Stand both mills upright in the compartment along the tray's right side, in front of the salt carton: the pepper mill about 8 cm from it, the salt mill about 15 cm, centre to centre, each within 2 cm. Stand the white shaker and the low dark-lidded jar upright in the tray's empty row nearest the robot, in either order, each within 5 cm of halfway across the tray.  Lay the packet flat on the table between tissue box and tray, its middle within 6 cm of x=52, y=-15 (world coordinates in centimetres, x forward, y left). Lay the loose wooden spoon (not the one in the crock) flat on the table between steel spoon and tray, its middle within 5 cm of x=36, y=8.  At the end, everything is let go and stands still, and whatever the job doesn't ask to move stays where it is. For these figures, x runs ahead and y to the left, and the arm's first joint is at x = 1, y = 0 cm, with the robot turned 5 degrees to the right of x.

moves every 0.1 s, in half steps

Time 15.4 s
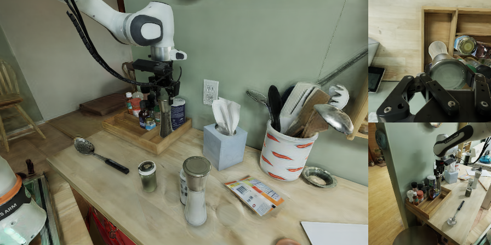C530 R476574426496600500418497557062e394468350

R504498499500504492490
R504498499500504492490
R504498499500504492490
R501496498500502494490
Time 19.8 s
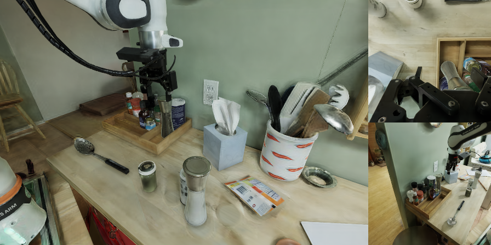C530 R473561399499600498420501560088e379463333

R474512412504494499500
R476520403504494499500
R482516422505494496500
R484520421507494496500
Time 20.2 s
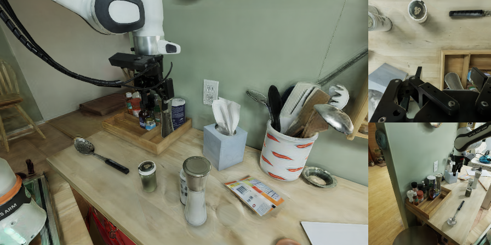C530 R471563387498600497420500560088e374462328

R483526420507494496500
R483532411507494496500
R485526427507494496500
R486530429507494496500
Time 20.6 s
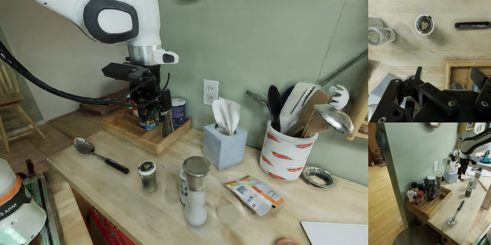C530 R469568376498600497420500560088e371463324

R485534427507494494500
R485544419507494494500
R486534435507494494500
R486540437507494496500
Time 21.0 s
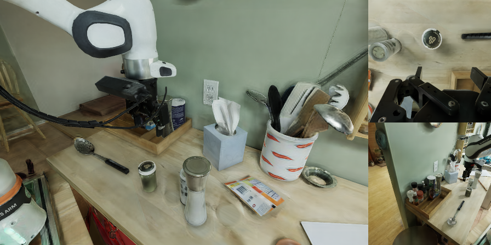C530 R468573367498600497420500559088e368463322

R486540444507494496500
R488542445505494496500
R489538449505494494500
R493528460505494494500
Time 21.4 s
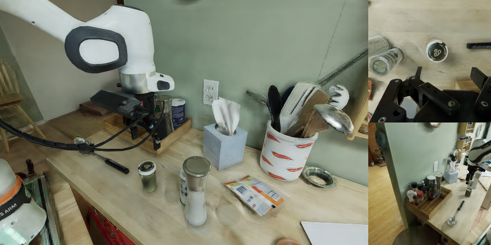C530 R466580358497600497419500559088e367463321

R494524473507496494500
R496522480507496494500
R497520482507496494500
R497520484505494496500
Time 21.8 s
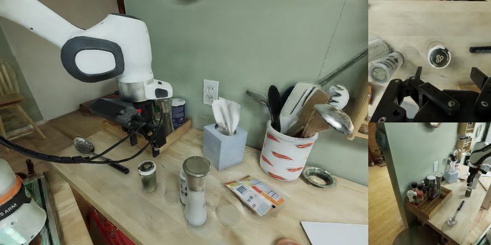C530 R466584356498600498419500559088e367463320

R499520484505494496500
R500520485505494496500
R502520485505496496500
R502518485503496497500
